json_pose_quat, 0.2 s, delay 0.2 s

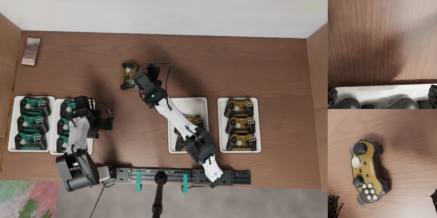R 461 97 135, 57 25 -78, -17 -89 -41, 91. L 241 336 49, -4 5 -100, -100 2 4, 92. Camera 142 8 1147, 17 -1 -99, 2 -100 1
{"right": {"position": [0.461, 0.097, 0.135], "rotation": [0.178, -0.933, 0.145, -0.278], "gripper": 0.091}, "left": {"position": [0.241, 0.336, 0.049], "rotation": [0.005, -0.701, 0.713, 0.032], "gripper": 0.092}}

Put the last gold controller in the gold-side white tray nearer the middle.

{"right": {"position": [0.468, 0.137, 0.131], "rotation": [0.202, -0.929, 0.095, -0.296], "gripper": 0.092}, "left": {"position": [0.252, 0.323, 0.119], "rotation": [0.031, -0.704, 0.709, 0.025]}}
